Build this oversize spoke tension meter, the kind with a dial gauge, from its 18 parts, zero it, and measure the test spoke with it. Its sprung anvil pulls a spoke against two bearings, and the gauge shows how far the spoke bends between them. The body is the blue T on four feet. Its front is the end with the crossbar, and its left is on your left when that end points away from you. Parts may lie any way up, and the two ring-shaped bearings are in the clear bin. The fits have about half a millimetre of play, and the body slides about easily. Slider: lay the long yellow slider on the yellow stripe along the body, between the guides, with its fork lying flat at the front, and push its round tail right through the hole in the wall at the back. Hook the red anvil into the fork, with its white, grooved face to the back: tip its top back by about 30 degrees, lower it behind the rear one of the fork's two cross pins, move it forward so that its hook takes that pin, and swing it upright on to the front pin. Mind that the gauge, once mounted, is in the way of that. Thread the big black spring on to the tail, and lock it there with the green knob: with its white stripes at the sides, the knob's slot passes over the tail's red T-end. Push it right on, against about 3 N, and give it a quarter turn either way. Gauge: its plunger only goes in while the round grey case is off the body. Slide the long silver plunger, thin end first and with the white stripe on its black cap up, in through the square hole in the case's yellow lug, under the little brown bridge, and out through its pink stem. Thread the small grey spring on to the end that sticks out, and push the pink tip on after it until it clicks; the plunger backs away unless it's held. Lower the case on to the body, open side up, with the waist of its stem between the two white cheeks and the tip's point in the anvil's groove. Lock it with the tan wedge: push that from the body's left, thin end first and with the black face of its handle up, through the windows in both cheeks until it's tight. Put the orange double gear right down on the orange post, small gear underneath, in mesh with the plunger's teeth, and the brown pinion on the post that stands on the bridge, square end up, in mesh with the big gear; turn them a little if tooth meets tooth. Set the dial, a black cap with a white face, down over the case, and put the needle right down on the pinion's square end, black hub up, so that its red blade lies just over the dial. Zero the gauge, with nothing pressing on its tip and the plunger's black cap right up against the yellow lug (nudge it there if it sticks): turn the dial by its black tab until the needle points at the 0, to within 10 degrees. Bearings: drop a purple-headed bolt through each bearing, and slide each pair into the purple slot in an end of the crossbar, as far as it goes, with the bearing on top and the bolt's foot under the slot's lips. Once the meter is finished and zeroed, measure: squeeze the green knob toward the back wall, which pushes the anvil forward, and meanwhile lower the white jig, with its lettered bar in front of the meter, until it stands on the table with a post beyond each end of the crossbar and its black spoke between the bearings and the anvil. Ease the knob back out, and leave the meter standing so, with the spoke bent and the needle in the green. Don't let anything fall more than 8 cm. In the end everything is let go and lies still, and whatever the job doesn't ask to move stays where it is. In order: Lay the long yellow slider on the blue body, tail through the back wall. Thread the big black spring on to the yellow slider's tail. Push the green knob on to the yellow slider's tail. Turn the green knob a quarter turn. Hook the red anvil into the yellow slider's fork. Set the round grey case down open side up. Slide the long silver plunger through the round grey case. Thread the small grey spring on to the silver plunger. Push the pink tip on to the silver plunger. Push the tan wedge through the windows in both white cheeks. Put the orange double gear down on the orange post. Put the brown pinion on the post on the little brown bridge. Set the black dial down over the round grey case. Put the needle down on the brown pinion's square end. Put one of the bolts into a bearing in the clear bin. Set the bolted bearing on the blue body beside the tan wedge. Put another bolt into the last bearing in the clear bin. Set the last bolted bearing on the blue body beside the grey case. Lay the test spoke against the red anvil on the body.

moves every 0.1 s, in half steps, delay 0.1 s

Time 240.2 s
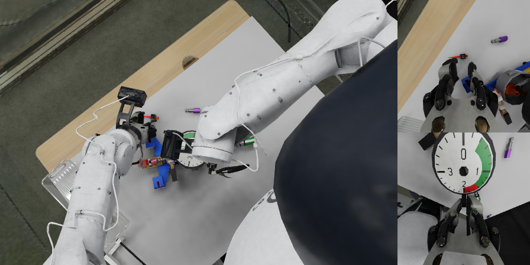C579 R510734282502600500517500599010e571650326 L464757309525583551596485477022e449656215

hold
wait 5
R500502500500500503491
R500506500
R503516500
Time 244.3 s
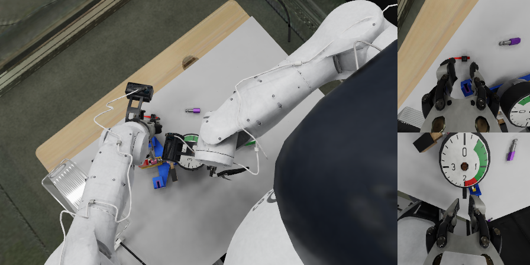C579 R510739282499600501517499599021e572653324 L466761311508590543599498486031e454657220

R499498502 L501510511
R499498502 L494512508
R499498502 L498512506
R498498503 L502514504
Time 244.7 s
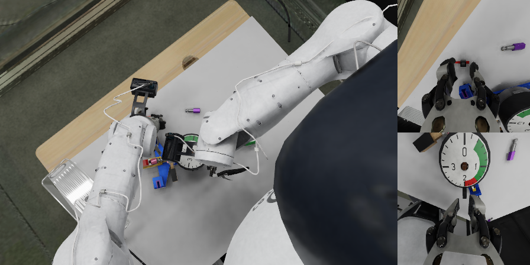C579 R510739282500600501517499599021e572653324 L466763313506591542599500486031e458658224

L502516504
L502516504
L502510501
Re495490504 L501506498
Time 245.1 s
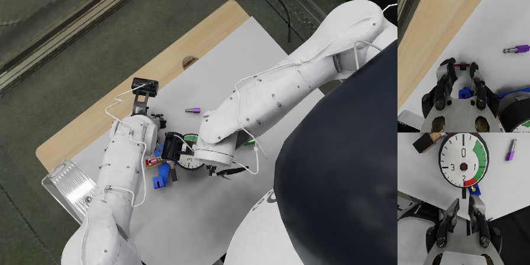C579 R510739282500600501517499599021e571652324 L466765314506591542599500487031e460658226

Re495490504
hold
hold
hold
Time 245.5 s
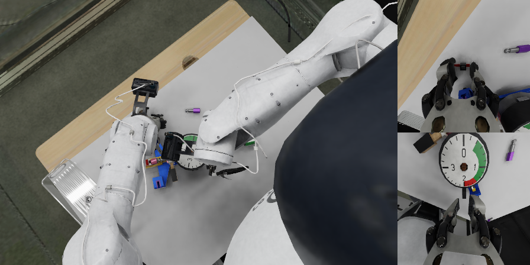C579 R510739282500600501517499599021e571652325 L466766314506591542599500487031e460658226

hold
L500500500500500500469
L500500500500500500469
L500500500500500500482
L500500500500500500487
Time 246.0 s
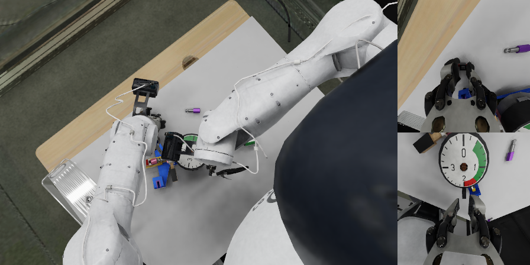C579 R510739282500600501517499599021e572651325 L466766314506591542599500486014e460658226

L500500500500500500487
L500500500500500500487
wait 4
R529500512497504500500 L500484500
R556498525496510499500 L500470500
R570500531496512499500 L496460505
R545500517497508500500 L497468508
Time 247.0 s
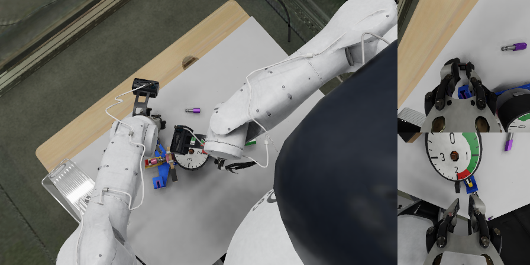C579 R518739286499600499522501598021e580651328 L466762313506591541599500486014e457657224

R548502517496508499500 L506468499
R559504522494510501500 L513460490
R571506529494512501500 L517454488
R548504517496508499500e562504497 L511466496
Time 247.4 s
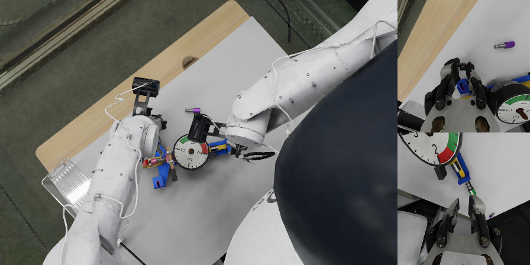C579 R527739291499600497528503596021e591650330 L468757311506591541599500486014e453655221

R545506517496508499500e560506493 L519470489
R555510520494510501500 L527464475501502498490
R571514529496512499500 L536458470
R548508517496508499500 L523470480
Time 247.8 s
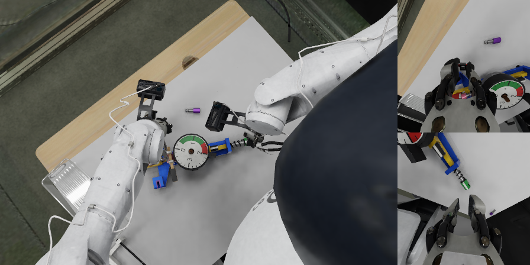C579 R537741295498600494534506594021e605649329 L473750307507591541599499486014e448653216

R548508517496508499500 L527476478
R556510523496508499500 L532474469500502500490
R571514529495512496500 L542470462
R547508518496508499500e549490485 L528480474e495506474
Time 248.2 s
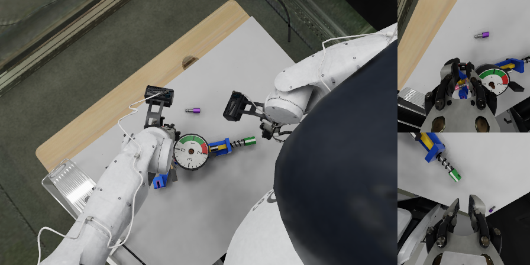C579 R550743301498600491541509591021e617645327 L480744300507591542599499485014e445652211

R547510518497508500500e548488484 L529484472e498508473
R559514522496510499500 L537480465500500497490
R572516528495512496500 L546476460
R547512521498508499500 L529486472500502497490
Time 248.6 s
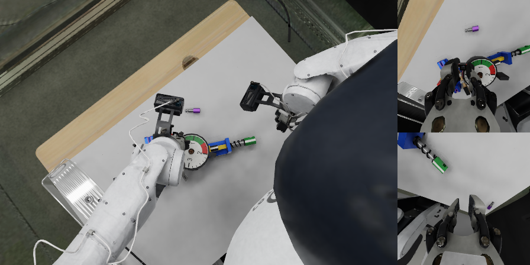C579 R559745305497599489545511588021e626642325 L485741295508591542599498484014e444652206

R547512521498508499500 L532494469
R557514524496510499500 L536498462498502499490
R571518532494512498500 L551500453
R548514519497508498500 L532498469
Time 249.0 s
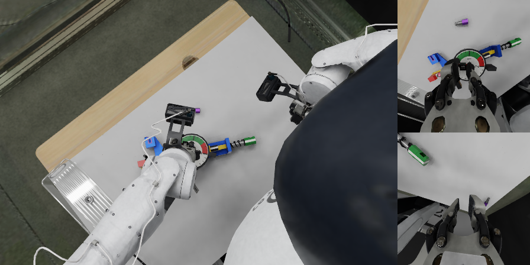C579 R570748310496599485552514584021e633637322 L493740287510591541598497483014e443653203

R549516522498508496500 L514498485
R556520523496508499500
R568524530497512498500
R551518516497508498500
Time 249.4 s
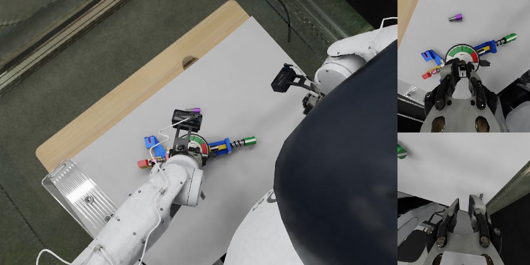C579 R580752315496599484557516581021e637633321 L495740285510591541598497482014e443653202

R540514513497506498500
R536514512497506498500
R537514514498506499500
R530512510
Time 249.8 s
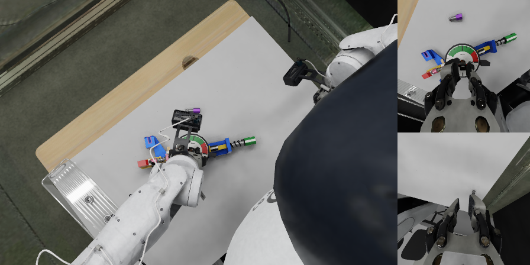C579 R586754318496598482560517578021e639632320 L495740285510591541598497482014e443653202

R527510508497502498500
R519508505497504498500
R518508503
R516506502
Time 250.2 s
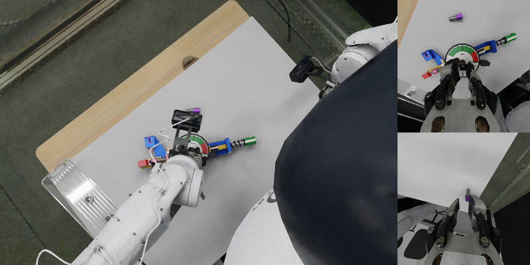C579 R590756320496598481562517577021e640632319 L495740285510591541598497482014e443653202

R516506502
R516506502498502499500
R514504501
R510502500
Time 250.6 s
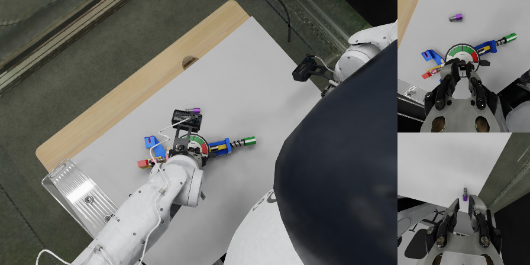C579 R593757321496598481563517576021e640631319 L495740285510591541598497482014e443653202

R504502498
R504502498
R502500497
R502500497
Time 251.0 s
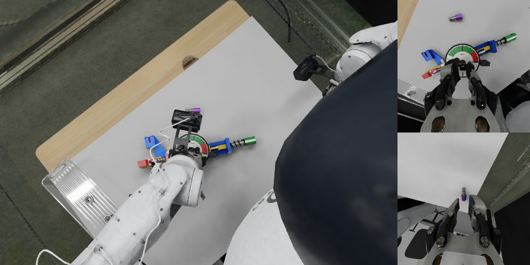C579 R593757321496598481563517576021e640631319 L495740285510591541598497482014e443653202

R502500497
R502500497
R502500497
R502500497
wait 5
L500504500
L500506500
L500514500502498501490
L503518500
L504518495
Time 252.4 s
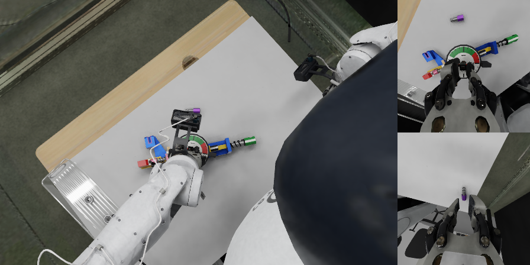C579 R593757321496598481563517576021e640631319 L495741286509590542599498483014e444654202

L502516497
L502516497
L502518497
L502518497
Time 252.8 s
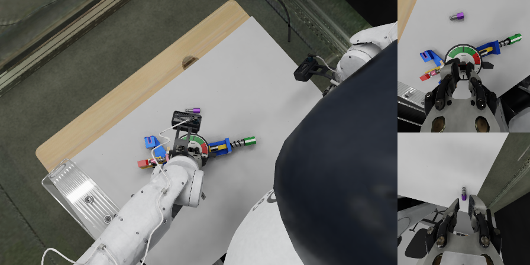C579 R593757321496598481563518576021e640631319 L495744286509590542599498484014e444655202

L502512497
L502506497
L502504497
L502504497
L501504498
L501504498
L501504498
L501504498
L501504498
L501504498
L501504498
L501504498
L501504498
L501504498500500500514
L501504498500500500510
